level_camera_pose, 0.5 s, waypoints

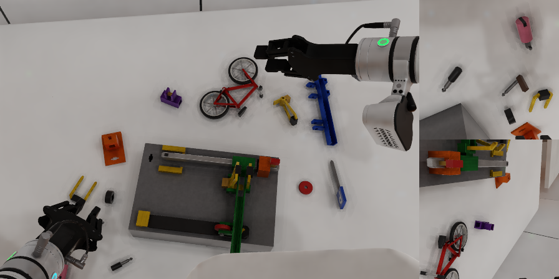R 89 570 400, -81 48 34, -51 -86 0, 32. L -185 673 197, 13 74 66, -88 -23 43, 19. Camera 753, 0 91 43, 100 0 0
R522642350419548534449414500032 L454668299513574566412477543019

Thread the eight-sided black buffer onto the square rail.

R522642350419548534449414500033 L455668298510570570401499515019
